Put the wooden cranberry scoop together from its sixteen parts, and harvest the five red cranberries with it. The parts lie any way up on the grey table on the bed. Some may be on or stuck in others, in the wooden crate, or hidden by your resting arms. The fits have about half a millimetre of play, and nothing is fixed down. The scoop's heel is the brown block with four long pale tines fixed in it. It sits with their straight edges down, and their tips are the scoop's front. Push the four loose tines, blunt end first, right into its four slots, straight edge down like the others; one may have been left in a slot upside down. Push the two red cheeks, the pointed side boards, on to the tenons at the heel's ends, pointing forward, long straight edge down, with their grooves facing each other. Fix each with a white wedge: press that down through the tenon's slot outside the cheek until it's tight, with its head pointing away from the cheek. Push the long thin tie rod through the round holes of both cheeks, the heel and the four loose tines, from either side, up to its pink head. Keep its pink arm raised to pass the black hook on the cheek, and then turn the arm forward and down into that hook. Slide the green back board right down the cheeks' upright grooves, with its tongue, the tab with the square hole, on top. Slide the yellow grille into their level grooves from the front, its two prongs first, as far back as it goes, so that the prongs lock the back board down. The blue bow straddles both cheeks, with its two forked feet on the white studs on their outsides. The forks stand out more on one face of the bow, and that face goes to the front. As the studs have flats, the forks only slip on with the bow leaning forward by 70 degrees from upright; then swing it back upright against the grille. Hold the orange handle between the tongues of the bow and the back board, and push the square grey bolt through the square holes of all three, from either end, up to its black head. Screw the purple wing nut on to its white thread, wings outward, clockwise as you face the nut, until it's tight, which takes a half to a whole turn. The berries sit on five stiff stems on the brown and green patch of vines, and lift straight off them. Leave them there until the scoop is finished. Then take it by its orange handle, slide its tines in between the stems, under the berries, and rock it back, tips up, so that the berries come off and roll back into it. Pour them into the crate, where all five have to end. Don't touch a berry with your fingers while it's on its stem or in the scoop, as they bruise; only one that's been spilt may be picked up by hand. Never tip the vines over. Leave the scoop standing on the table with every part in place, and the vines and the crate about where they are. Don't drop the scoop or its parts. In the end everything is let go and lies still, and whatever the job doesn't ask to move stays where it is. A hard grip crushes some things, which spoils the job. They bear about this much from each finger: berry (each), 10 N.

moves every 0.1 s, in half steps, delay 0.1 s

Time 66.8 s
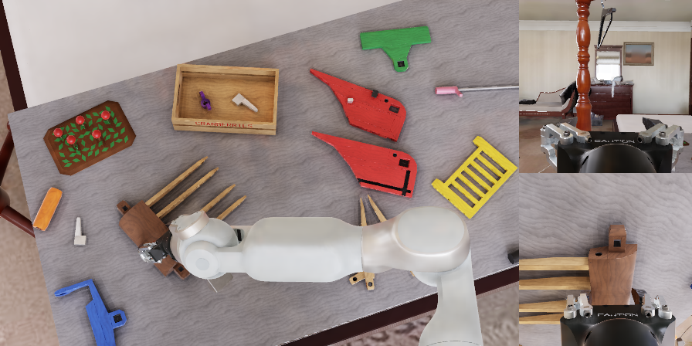C570 R452840338458587526429486431061e574755312 L387791274468495595595500532101e450773126

R498444501
R499422506
R496444507
R497478505
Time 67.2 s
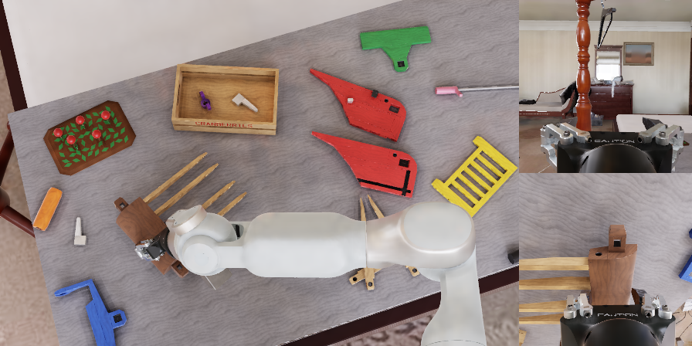C570 R451829338457587526429486431061e575752313 L387791274468495595595500532101e450773126

hold
hold
R513476507494504507490 L521486513504508507500
R524452512488508514490 L544472529506514516500
R528440521489510518490 L551468535506516518500
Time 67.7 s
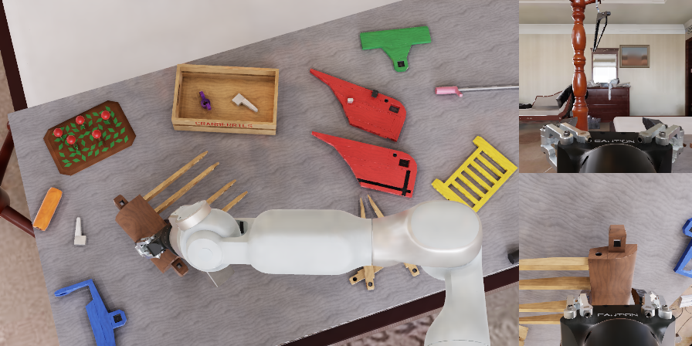C570 R454825339455586524428480434061e580750313 L391788277473491596596505527101e449774127

R526444519489510520490 L556468539508516518500
R529450517487512519490 L560472541508518518500
R531454518487512518490e556482491 L558476539508518516500
R529456515487510518490e554482489 L556478539508516518500
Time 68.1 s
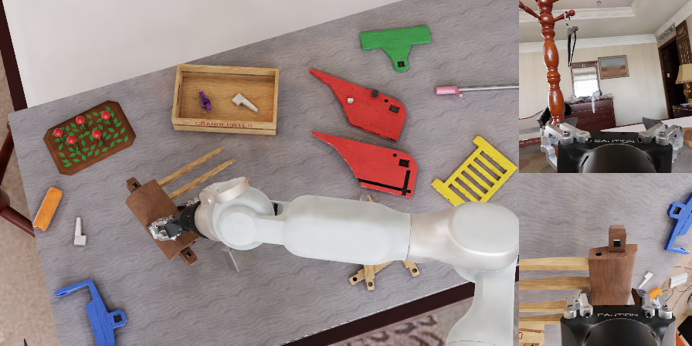C570 R460815342445581519427464442061e592749311 L403783284487483598597516516101e444777130

R530454520489510518490 L556482539508516518500
R528456519489512518490 L553482536508516518500
R529456517487512518490 L555484538508516518500
R529456515485510519490 L558484539508518518500
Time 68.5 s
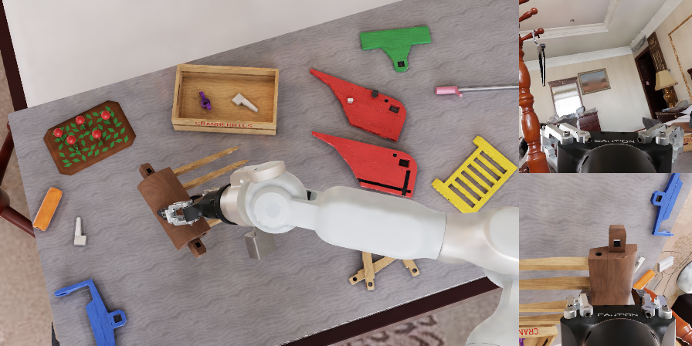C570 R466806345437575517428450452061e603747307 L414779292501477597595529506101e439782135

R529458517487510519490 L555482536506518518500
R531460518489510518490 L553484538508516518500e481532536
R531460516487512519490 L558482539510516519500e482538541
R529460517487512518490 L553484538508516516500
